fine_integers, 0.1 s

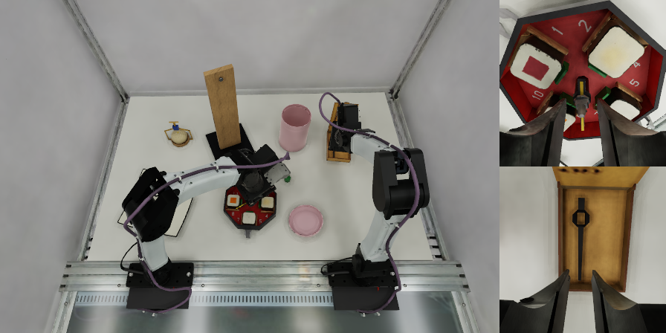R 439 -286 57, 62 -9 -78, -13 -99 1, 21. L 227 27 79, 13 -20 -97, -85 -52 -1, 32. Camera -160 2 970, 49 3 -87, 0 -100 -3
43896,-28551,5660,29142,-1811,10140,2069,22738,2660,7904,26280,-14783,3166,3241

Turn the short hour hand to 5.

43896,-28551,5664,29142,-1814,10162,2052,22930,2578,7452,26212,-14694,3197,3198
